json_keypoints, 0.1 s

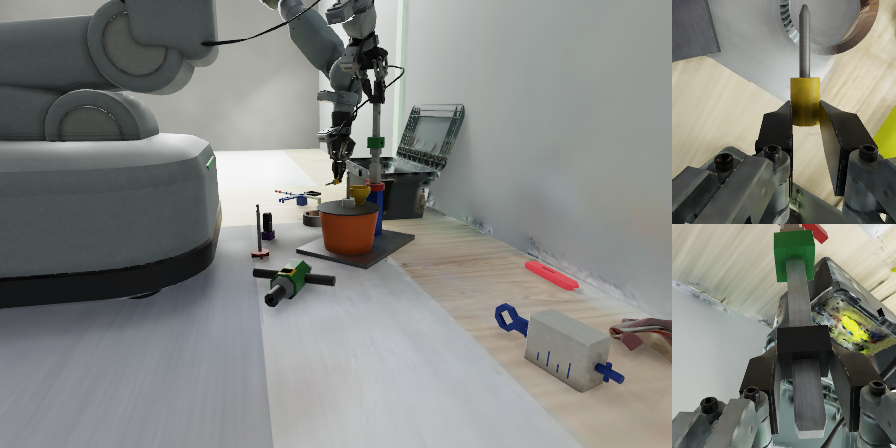R 428 77 350, 36 34 -87, -69 72 0, 28. L 377 268 129, -10 -11 -99, -53 84 -4, 15. Camera 107 -903 331, 21 94 -27, 98 -22 0
{"right": {"points": [385.0, 35.4, 454.6, 444.5, 59.2, 350.3, 411.3, 93.9, 350.4]}, "left": {"points": [388.7, 281.4, 247.9, 367.4, 282.9, 128.6, 386.1, 253.2, 130.0]}}

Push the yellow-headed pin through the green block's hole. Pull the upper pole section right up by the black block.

{"right": {"points": [384.7, 35.2, 458.3, 434.9, 69.4, 354.3, 421.0, 83.8, 354.3]}, "left": {"points": [382.4, 269.8, 268.5, 366.3, 258.1, 149.7, 380.5, 244.1, 150.8]}}
